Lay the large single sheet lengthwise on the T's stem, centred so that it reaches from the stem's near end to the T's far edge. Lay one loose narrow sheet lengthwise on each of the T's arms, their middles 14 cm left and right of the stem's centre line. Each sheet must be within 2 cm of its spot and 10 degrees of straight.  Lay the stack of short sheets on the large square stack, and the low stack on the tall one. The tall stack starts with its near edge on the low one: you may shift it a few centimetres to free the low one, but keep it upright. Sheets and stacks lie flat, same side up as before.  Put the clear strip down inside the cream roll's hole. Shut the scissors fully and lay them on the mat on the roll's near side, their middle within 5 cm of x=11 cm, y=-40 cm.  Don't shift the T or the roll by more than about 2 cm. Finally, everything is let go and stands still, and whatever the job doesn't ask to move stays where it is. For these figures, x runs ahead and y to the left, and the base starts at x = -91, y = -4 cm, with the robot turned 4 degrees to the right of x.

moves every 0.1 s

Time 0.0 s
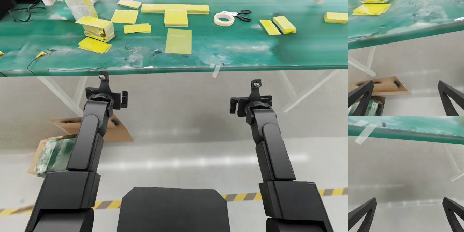C560 R580627350513555583599483496099e583602233 L440626357490553584599517501099e433602239

R493498493497496498500 L500497500497507503500 B500500502
R486494488494491496500 L502493502494514507500
R479490483494488494491 L495487504494516509500
R481489480494487493492 L496481507496516509500
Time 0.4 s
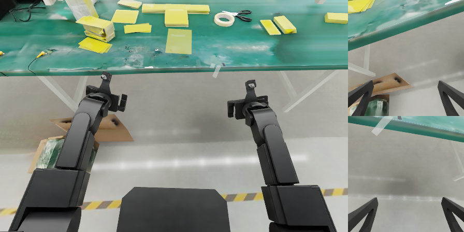C560 R574627345506562578598480508093e585602232 L441627356500561579596523482099e425599241

R480489480493487493490 L500478508496516509500
R480489480493487493500 L503481507495517509500
R479488481494487494492 L501482507496517509500
R479489479493487494495 L499483506496517509500
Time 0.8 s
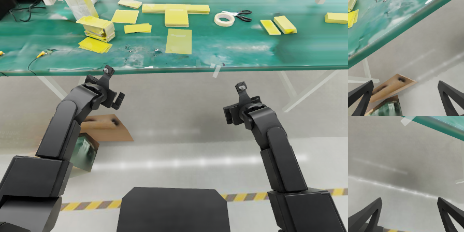C560 R566624338500570571594475525083e588601230 L442623357510567573587530461099e416594246

R479490479493487494492 L498486505494516509500
R478490480494486494495 L498488505494516509500
R479491480493486494492 L497489505493516509500
R480491479493487494495 L495492503492516510500
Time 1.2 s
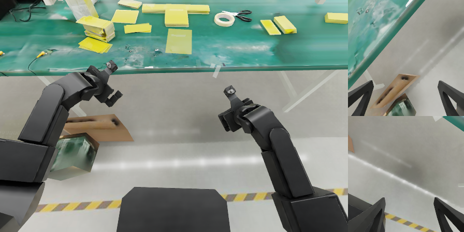C560 R557622330493579561586474544073e592599230 L443619357519575564571534439099e408587254

R480489481493487494492 L494492504493515510500
R478488482493487494500 L494492505493515509500
R479487484494487494492 L495493504493515509500
R479486485495486495500 L494493504492515509500
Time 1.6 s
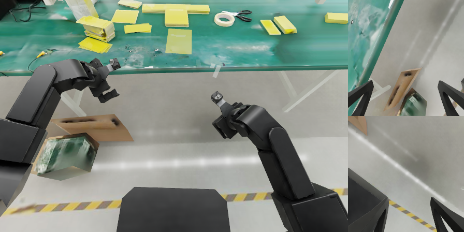C560 R547620320489588546574476563061e593599233 L444616358523584550547535419099e402578264

R480488484495486494492 L494493503492515509500
R480489484494487494500 L493493504493514510500
R479488484494487494493e508492524 L493493503493514509500
R478488484494487494500e535471548 L494493503492515509500
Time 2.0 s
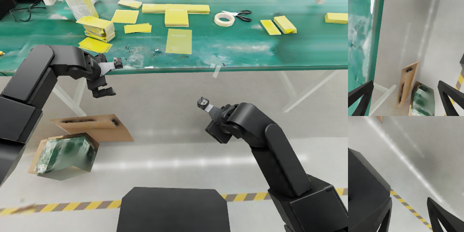C560 R537617312486593533561482577051e595596241 L444613358523591536522531408099e401570274

R480489483494486493492 L492492504492514509500
R489491484495484490495 L492491505492514509500
R485491482495484491492 L493492503492514509500
R481493479494484492495e505447569 L495493504493514509500
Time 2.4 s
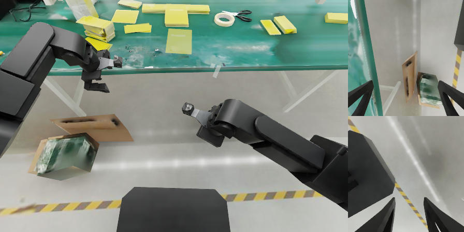C560 R529614304489597520545487588041e608577267 L442610358517596522498523403099e402560284

R480492479493484493492e493450564 L496493503493515509500e501462528
R487492483494486492495 L501493504492515508500e504459530
R493495490497491495500 L494493503495509508500
R488496489497492497495 L493495503496506505495
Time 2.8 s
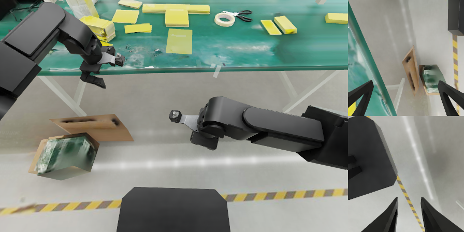C560 R525612300495599512532490594034e606564284 L443607359512598513480515403099e403549293

R485496486495492497495e482479528 L496499498495508505495
R484492490498491497500e479476530 L499495501495508505500e504469518
R489492497500493498500 L503492505498507504500e504467517
R491497492498494499500 L495493504498506506500
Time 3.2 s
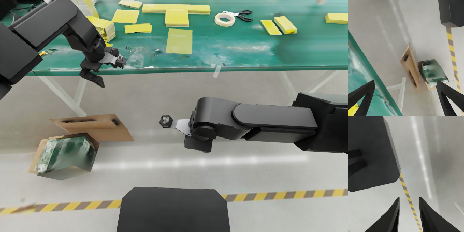C560 R520610295497600505523495597028e600557294 L443607359507600506467508406094e405540299

R492498492497495499500e488484516 L495497501498505504500
R492498492497496499500e485479519 L495498499497504504500
R494495499501495498500 L496495501498504504500e505473511
R493496496499495498500 L498493504498505504500e507469513
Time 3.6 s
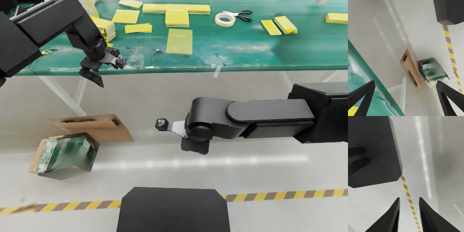C560 R518610293499600501519499598028e597552299 L443607358504600502461504408094e407535301

R492497493498495499500e485483515 L492493503498506506500
R493498495499496499500e485478516 L495497501498503503500
R499496503502497498500 L498500500499501503500
R499498500 Le502490503
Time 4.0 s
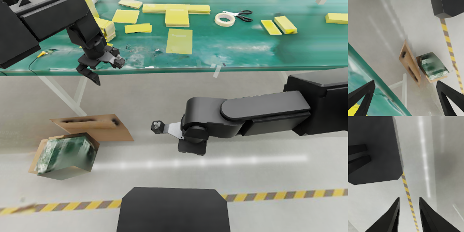C560 R517609292500600500516500599028e593548303 L442606359502600500458501409094e409529304

R499500498 L501498501e501490503
R499500498 L493497502
R499500498 L498498501
R499499498
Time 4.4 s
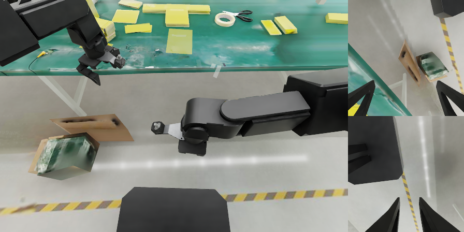C560 R517610292500600500516500599028e593548303 L441606359500600500457500410094e409528304

R499499498
hold
L499498501
hold
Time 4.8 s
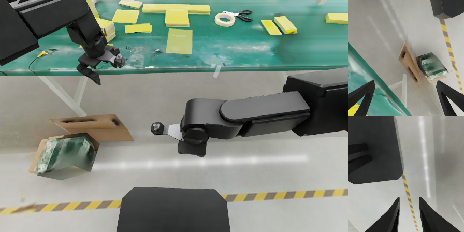C560 R516610291500600500515500599028e593548303 L442605359500600500458500409094e409527305

hold
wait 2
B505500500
B510499500
B515499500
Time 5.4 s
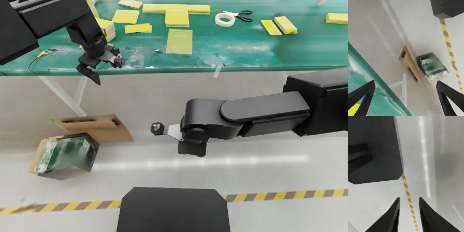C560 R516610292500600500515500599028e593548303 L442606359500600500458500409094e409527305

B519499500
B520499501
B521498501
B521498501
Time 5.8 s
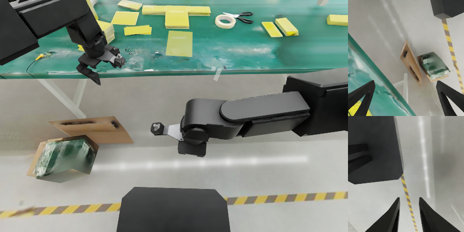C561 R514614288500600500514500599028e590552300 L439610355500600500458500409094e407531301

B521498501
B521498501
B520498500
B520498501
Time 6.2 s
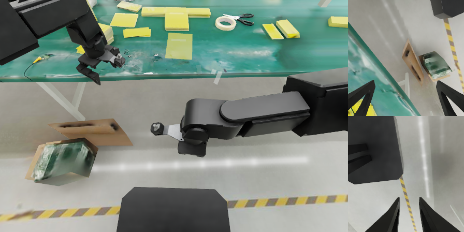C559 R514612290500600500516500599028e590550300 L440608358500600500457500410094e407529304

B520498501
B520498501
B520499501
B520499501
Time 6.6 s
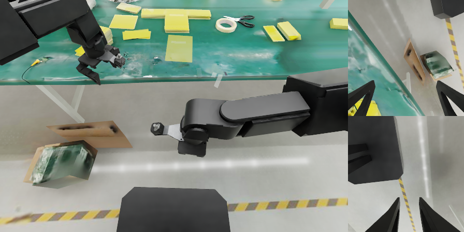C561 R516617286500600500514500599028e592555299 L441613353500600500459500409094e409535298

B520499501
B520498501
B521498501
B521498501
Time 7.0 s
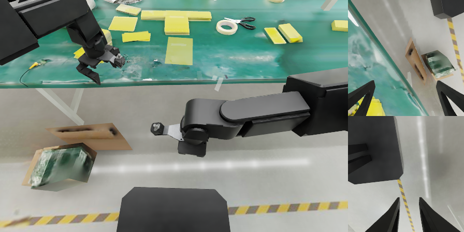C560 R518614285500600500515500599028e595552297 L444610353500600500458500409094e411532299

B521498501
B521498501
B520498501
B520498501
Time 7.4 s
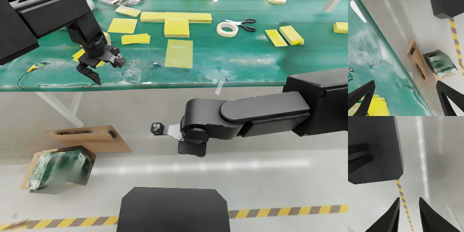C560 R518613289500600500515500599028e594552301 L443609357500600500458500409094e411531303

B520498502
B520498502
B520498501
B520498501
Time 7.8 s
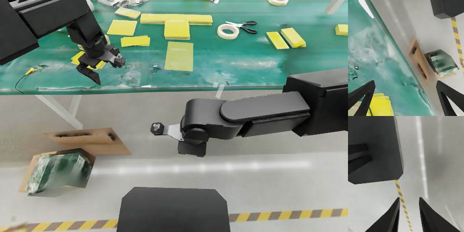C560 R515613287500600500514500599028e591552300 L439609354500600500459500409094e408531299

B520499501
B520499501
B520499501
B521498501
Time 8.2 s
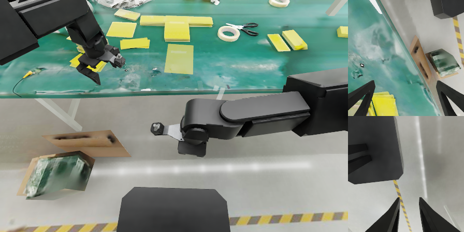C561 R517617285500600500515500599028e593555297 L442613353500600500458500409094e410535299

B521498501
B521498501
B521498501
B520498502
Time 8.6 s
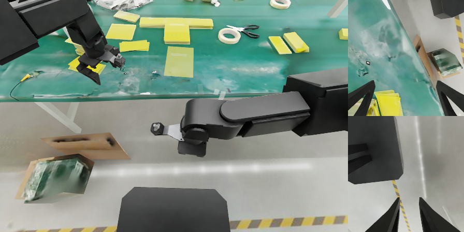C560 R512614291500600500515500599028e588552303 L437610359500600500458500409094e404532305

B520498501
B520498501
B520498501
B520498501
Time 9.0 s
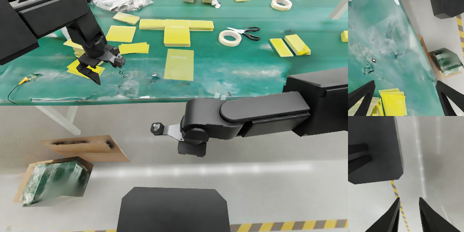C561 R514612289500600500516500599028e590550300 L440608358500600500457500410094e407530304

B520498501
B520499501
B520499501
B521499501
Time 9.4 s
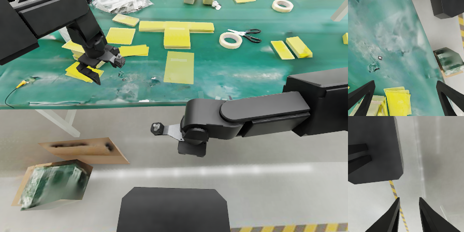C561 R514615288500600500514500599028e590553301 L439611356500600500459500409094e407533301

B521498502
B521498501
B521498501
B520498501
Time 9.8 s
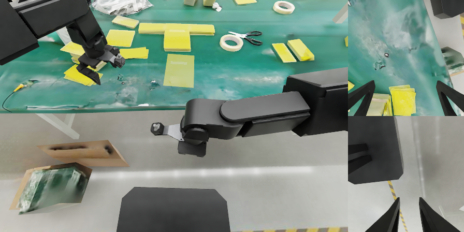C561 R513615287500600500515500599028e589554299 L438611355500600500458500409094e406533300

B520498501
B520498501
B520498501
B520498502
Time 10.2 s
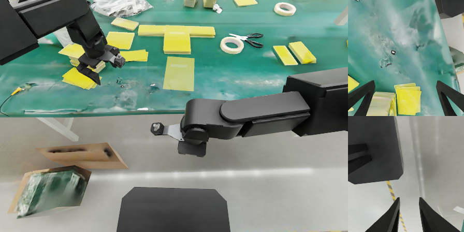C560 R516613289500600500515500599028e592551300 L441609357500600500458500409094e408531302

B520499502
B520499501
B520499501
B521498501
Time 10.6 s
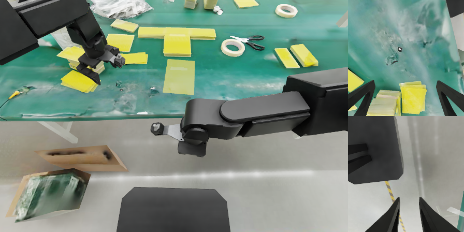C561 R512616285500600500517500599028e589554296 L438612354500600500456500410094e405534300

B521498501
B521498501
B521498501
B520498501
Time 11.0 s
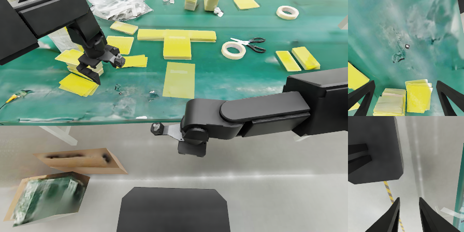C560 R515612290500600500515500599028e591551302 L440608357500600500458500409094e408530303

B520498501
B520498502
B520498501
B520498501
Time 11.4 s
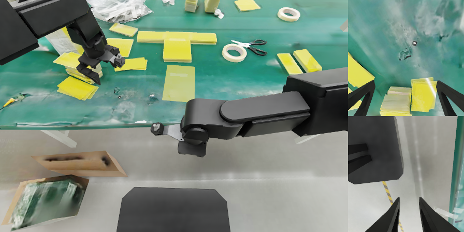C560 R512614287500600500515500599028e588553299 L437610354500600500458500409094e405532300

B520499501
B520499501
B521499501
B521498501
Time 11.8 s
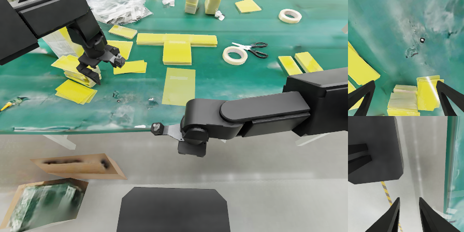C560 R513612289500600500514500599028e589551301 L438608356500600500458500409094e406530302

B521498502
B521498502
B520498501
B520498501
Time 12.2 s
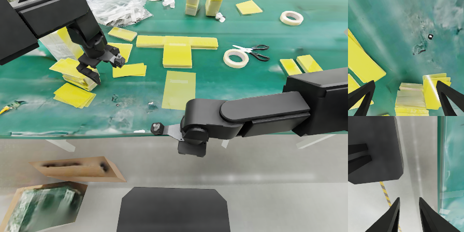C561 R516613286500600500514500599028e592551299 L440609353500600500459500409094e408531298

B520498501
B520498501
B520499501
B520499501
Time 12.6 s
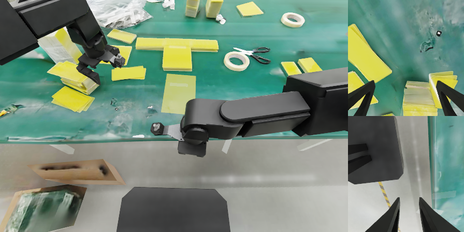C560 R517609290500600500514500599028e593547302 L442605357500600500458500409094e410527303

B520499501
B520498501
B521498501
B521498501
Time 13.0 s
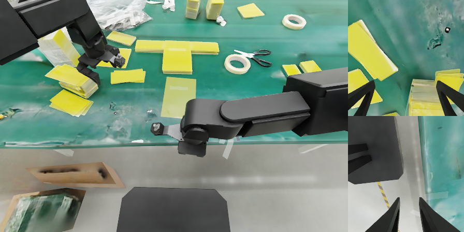C560 R514614289500600500515500599028e590552301 L440610357500600500457500409094e407532303

B521498502
B520498502
B520498501
B520498501
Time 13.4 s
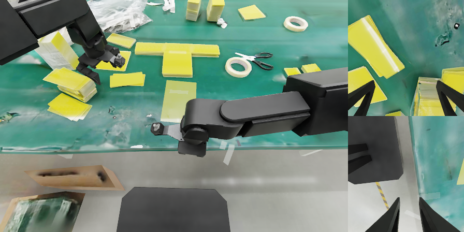C561 R515617287500600500516500599028e592555298 L441613355500600500457500410094e408534301

B520499501
B520499501
B520499501
B520498501
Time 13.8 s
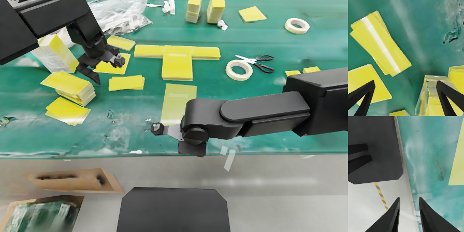C560 R514614287500600500516500599028e590552299 L439610356500600500457500410094e407532302

B520498501
B521498501
B521498502
B521498502
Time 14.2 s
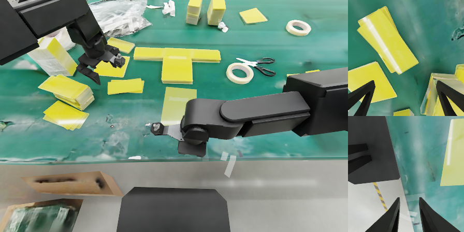C561 R517611292500600500515500599028e593550304 L442607359500600500458500409094e410529305

B521499501
B520499501
B520499501
B520498501
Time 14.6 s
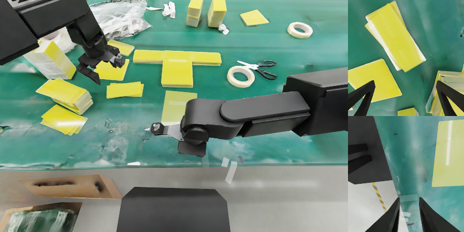C561 R516615287500600500515500599028e592553298 L442611355500600500457500410094e409533301

B520498501
B520498501
B520498501
B520498501
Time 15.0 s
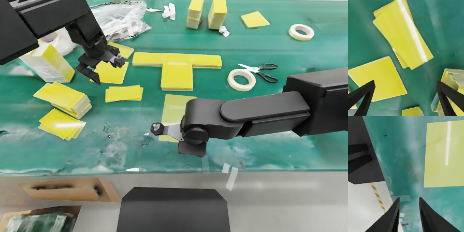C560 R512614289500600500515500599028e589552301 L438610357500600500457500409094e405532303

B520498501
B521498501
B521499501
B521499501
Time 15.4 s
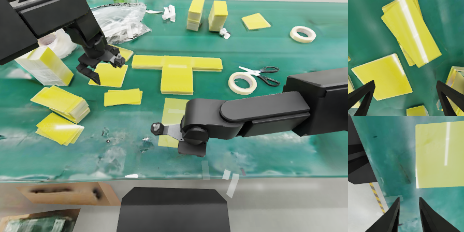C560 R512613289500600500515500599028e588551301 L437609356500600500458500409094e405530302

B521499501
B520499502
B520498501
B520498501
